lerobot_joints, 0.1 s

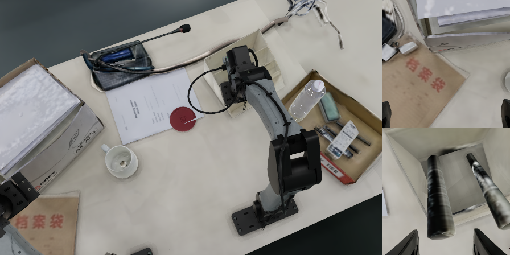R joints -6 97 72 -49 1 0, 367 -274 111, 28 -5 -96, -12 -99 2, 49. L joints 32 78 97 -85 6 12, 242 365 307, 41 14 -90, 33 -94 1, 94. Camera 8 9 1082, 30 -11 -95, -36 -93 0
{"right_j1.pos": -6.3, "right_j2.pos": 97.0, "right_j3.pos": 72.3, "right_j4.pos": -48.7, "right_j5.pos": 1.0, "right_j6.pos": 0.3, "right_grip.pos": 50, "left_j1.pos": 32.4, "left_j2.pos": 77.9, "left_j3.pos": 97.2, "left_j4.pos": -84.7, "left_j5.pos": 5.9, "left_j6.pos": 11.9, "left_grip.pos": 96}

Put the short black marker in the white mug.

{"right_j1.pos": -7.6, "right_j2.pos": 97.5, "right_j3.pos": 67.8, "right_j4.pos": -42.5, "right_j5.pos": -3.1, "right_j6.pos": -9.9, "right_grip.pos": 50, "left_j1.pos": 32.4, "left_j2.pos": 77.9, "left_j3.pos": 97.2, "left_j4.pos": -84.7, "left_j5.pos": 5.9, "left_j6.pos": 11.9, "left_grip.pos": 97}
